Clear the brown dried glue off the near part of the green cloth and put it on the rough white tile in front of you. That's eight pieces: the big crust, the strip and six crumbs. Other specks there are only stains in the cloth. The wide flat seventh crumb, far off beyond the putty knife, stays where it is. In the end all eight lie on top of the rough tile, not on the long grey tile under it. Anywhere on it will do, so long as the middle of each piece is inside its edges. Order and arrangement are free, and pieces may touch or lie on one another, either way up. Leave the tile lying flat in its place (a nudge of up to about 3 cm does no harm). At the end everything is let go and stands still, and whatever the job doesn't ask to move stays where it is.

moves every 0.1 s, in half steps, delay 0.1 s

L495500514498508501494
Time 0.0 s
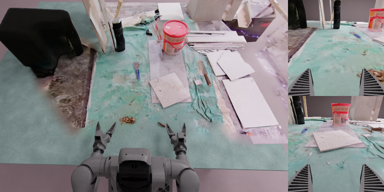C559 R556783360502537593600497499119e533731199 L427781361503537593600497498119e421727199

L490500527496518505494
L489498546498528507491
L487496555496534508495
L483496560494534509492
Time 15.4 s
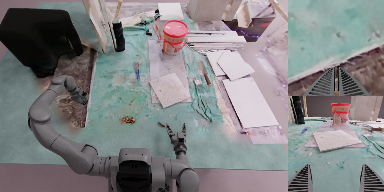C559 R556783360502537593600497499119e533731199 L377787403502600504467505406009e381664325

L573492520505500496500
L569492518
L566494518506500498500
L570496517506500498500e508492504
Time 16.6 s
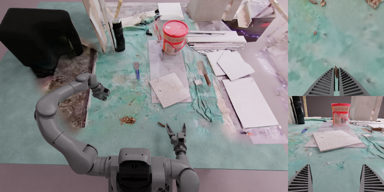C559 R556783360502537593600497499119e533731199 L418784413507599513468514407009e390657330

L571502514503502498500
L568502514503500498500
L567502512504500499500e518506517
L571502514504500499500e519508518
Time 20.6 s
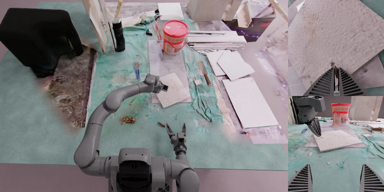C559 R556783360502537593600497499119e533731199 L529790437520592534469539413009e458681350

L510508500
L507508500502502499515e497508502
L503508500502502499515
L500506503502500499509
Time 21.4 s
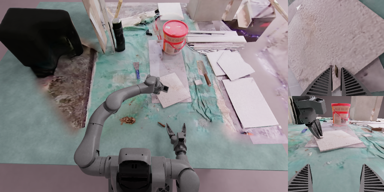C559 R556783360502537593600497499119e533731199 L530792436520592534469539413021e458683350

L502498503
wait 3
L493488500498498501500
L487478500497496502500
L466468495494494502500
L450466490491492502500
L436474488491492502500
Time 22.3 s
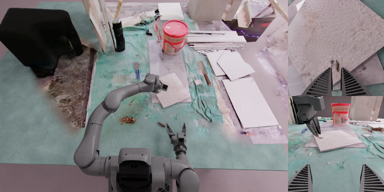C559 R556783360502537593600497499119e533731199 L526788436518593533471537412021e456680350

L433480488491492502500
L430486487490490503500
L429488486490490503500
L431492485490490503500e448490507
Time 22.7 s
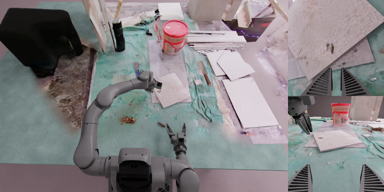C559 R556783360502537593600497499119e533731199 L513784434515595529476531408021e447675351

L429494486491490502500e448492507
L429502486491490502505
L428500484490492503505
L431498485490492503505
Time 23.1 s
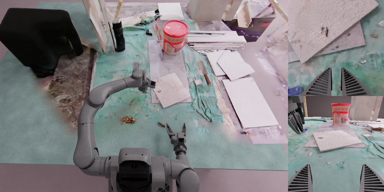C559 R556783360502537593600497499119e533731199 L499783432511596524481526405024e437673352

L432498483490492503500
L434500482490490503500
L432500483491490502500
L432502483491490502500
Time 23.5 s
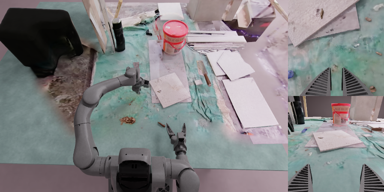C559 R556783360502537593600497499119e533731199 L485783430508598519486520403027e431671352

L432504483490490503500
L434504482488492501500
L434504482490492500500
L435504484491492502500
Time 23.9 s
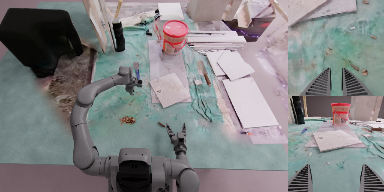C559 R556783360502537593600497499119e533731199 L471784428505599514493514401027e424670351

L437506483491492502500
L440506483490492500500
L444506485490492500500
L463502490493496500500
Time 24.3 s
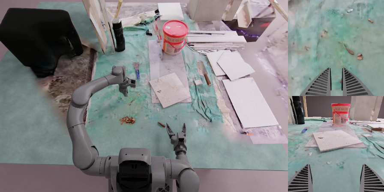C559 R556783360502537593600497499119e533731199 L458786425503600508498508400027e418670350

L470502493496496501500
L470504493496496501500
L471504492494496502500e506490498
L476502495496496501500e512488499
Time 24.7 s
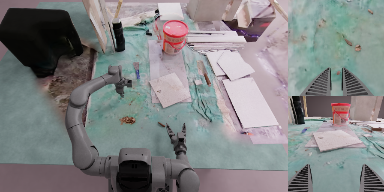C559 R556783360502537593600497499119e533731199 L451788423501600504502504400027e417670350

L490496500497498500500
L492498499
L497500492
L495500494497498500500
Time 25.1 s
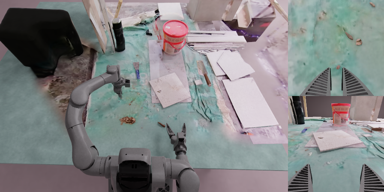C559 R556783360502537593600497499119e533731199 L448788423500600503504503400027e418669350

L494502492e512492499
L492504493496498498500e514490499
L498496501
L500496500
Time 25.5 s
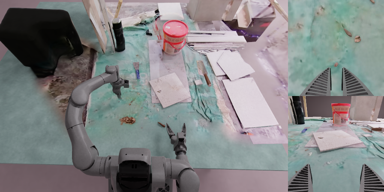C559 R556783360502537593600497499119e533731199 L445789422500600501506501400027e419668350

hold
L502500496
L505500496
L505500496
L505500496
L505498496
hold
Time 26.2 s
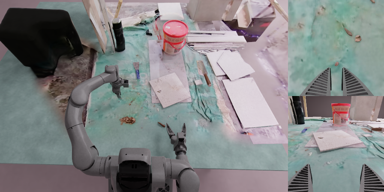C559 R556783360502537593600497499119e533731199 L445789422501600501506501400027e419668349

hold
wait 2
L502504499498512501496
L503508500498526501500
L502510503501532502500
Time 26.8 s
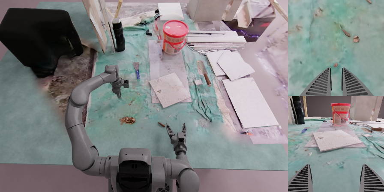C559 R556783360502537593600497499119e533731199 L446789422501600501500501400025e419668349

L503512500500530500500
L502514499498530501500
L500514500500530503500e510502503
L500520500501528502500e512502503
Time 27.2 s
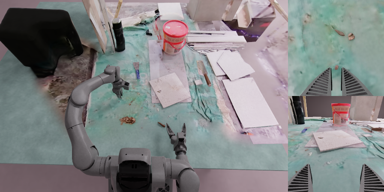C559 R556783360502537593600497499119e533731199 L447791422501600500478500402023e419669350

L504518505502524499500
L504516505500514500495
L498518504501504502495
L497514502501500502495
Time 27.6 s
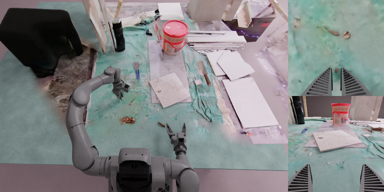C559 R556783360502537593600497499119e533731199 L448795422501600500465501406020e420670350

L496510501
L494508502e516498501
L492508503e518498501
L502500506
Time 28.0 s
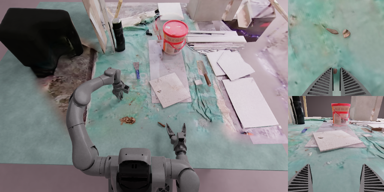C559 R556783360502537593600497499119e533731199 L447797422501600500466500406016e421670351

L502502506
L502502506
hold
L500502500500500500495
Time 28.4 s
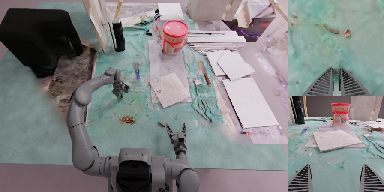C559 R556783360502537593600497499119e533731199 L447797422501600501465501406016e422670351

L500502500500500500495
L500502500500500500495e516498501
L500502500e516496501
L501494502500502500495
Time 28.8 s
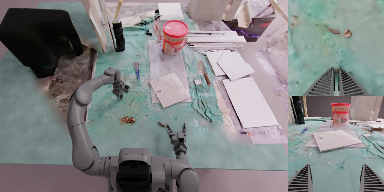C559 R556783360502537593600497499119e533731199 L447797422501600501466501406009e423669351

L500490500500500500495
L503464500498500501495
L506442501498500501495
L506456505500500500495
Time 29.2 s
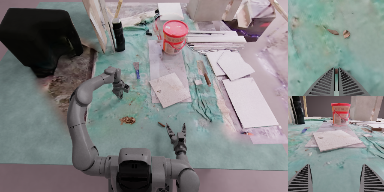C559 R556783360502537593600497499119e533731199 L447793422500600500465500406008e424668350

L502482503502500499508
L502496499
hold
hold
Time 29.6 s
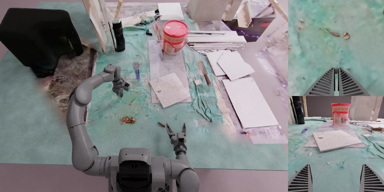C559 R556783360502537593600497499119e533731199 L448790423501600500465501406008e424665349

hold
L513494500
L526490501503502500500
L547486502506506498500
L562484503508506497500
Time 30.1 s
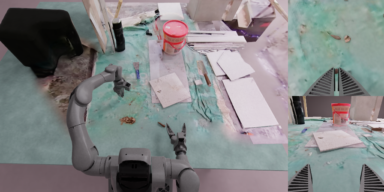C559 R556783360502537593600497499119e533731199 L452788423501600502464502407008e426665349

L568486504508506497500
L568488504506506498500
L567490502506506498500
L567492502509508498500
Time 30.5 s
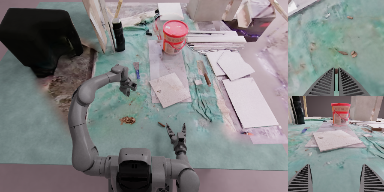C559 R556783360502537593600497499119e533731199 L465786424504600506460507409008e430662348

L567494502509508498500
L570494503506506498500
L570494503506506498500
L568498504508506497500
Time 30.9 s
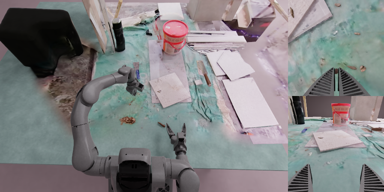C559 R556783360502537593600497499119e533731199 L479784424506599511456513411008e435661348

L567500502508506497500
L567500499506506498500
L567502499506506498500
L568502504508506497500
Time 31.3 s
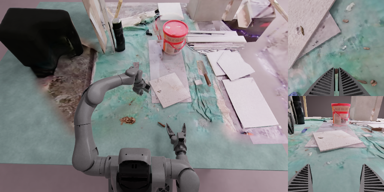C559 R556783360502537593600497499119e533731199 L493783425509598516452518414008e441662348

L570504503508506497500e522518503
L568504501506506498500e524520505
L560510503506506498500
L562510503506508498500
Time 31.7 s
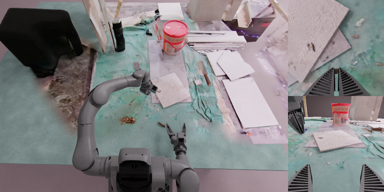C559 R556783360502537593600497499119e533731199 L507783425513597520449524417008e447665348

L566508505509508498500
L568508504509508498500
L565512503509506498500
L559514505506506498500
